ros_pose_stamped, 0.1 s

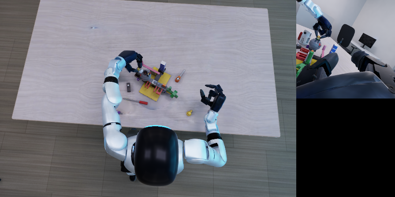R 280 -230 190, 63 77 13, 63 -60 50, 23, tips -17 75 127, -15 104 125, -51 51 53. L 394 92 126, -32 -43 -85, 85 -52 -6, 17, tips 1 71 125, 2 94 130, 43 43 56. Camera 31 27 996, 23 1 -97, 3 -100 0
right_pose: {position: {x: 0.2799, y: -0.2302, z: 0.1899}, orientation: {x: -0.503, y: -0.427, z: -0.739, w: 0.135}}
right_gripper: {position: 0.0227}
right_thumb: {thumb_x: -0.0167, thumb_y: 0.0745, thumb_z: 0.1268}
right_index: {index_x: -0.0154, index_y: 0.1043, index_z: 0.1249}
right_middle: {middle_x: -0.0513, middle_y: 0.0509, middle_z: 0.0535}
left_pose: {position: {x: 0.3942, y: 0.0915, z: 0.1262}, orientation: {x: 0.833, y: 0.479, z: -0.255, w: 0.110}}
left_gripper: {position: 0.0165}
left_thumb: {thumb_x: 0.0010, thumb_y: 0.0709, thumb_z: 0.1251}
left_index: {index_x: 0.0023, index_y: 0.0943, index_z: 0.1302}
left_middle: {middle_x: 0.0427, middle_y: 0.0425, middle_z: 0.0564}

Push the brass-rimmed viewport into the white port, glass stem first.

right_gripper: {position: 0.0273}
right_thumb: {thumb_x: -0.0166, thumb_y: 0.0752, thumb_z: 0.1268}
right_index: {index_x: -0.0154, index_y: 0.1042, index_z: 0.1248}
right_middle: {middle_x: -0.0513, middle_y: 0.0509, middle_z: 0.0534}
left_pose: {position: {x: 0.3961, y: 0.0925, z: 0.1301}, orientation: {x: 0.836, y: 0.475, z: -0.254, w: 0.109}}
left_gripper: {position: 0.0000}
left_index: {index_x: 0.0024, index_y: 0.0947, index_z: 0.1303}
left_middle: {middle_x: 0.0427, middle_y: 0.0425, middle_z: 0.0563}
